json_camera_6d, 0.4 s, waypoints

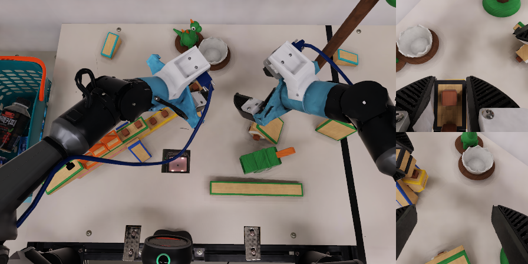R 124 -102 599, -50 -28 82, 70 -68 20, 82. L 0 -100 618, 50 -21 84, 56 82 -13, 31. Camera 690, 0 -28 -96
{"right": {"position": [0.124, -0.102, 0.599], "rotation": [-0.502, -0.677, -0.539, 0.703, -0.682, 0.202], "gripper": 0.082}, "left": {"position": [0.000, -0.100, 0.618], "rotation": [0.657, -0.539, -0.527, 0.564, 0.816, -0.130], "gripper": 0.031}}

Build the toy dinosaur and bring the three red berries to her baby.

{"right": {"position": [0.124, -0.102, 0.599], "rotation": [-0.500, -0.677, -0.540, 0.703, -0.682, 0.203], "gripper": 0.084}, "left": {"position": [0.000, -0.099, 0.619], "rotation": [0.642, -0.567, -0.516, 0.559, 0.807, -0.191], "gripper": 0.000}}
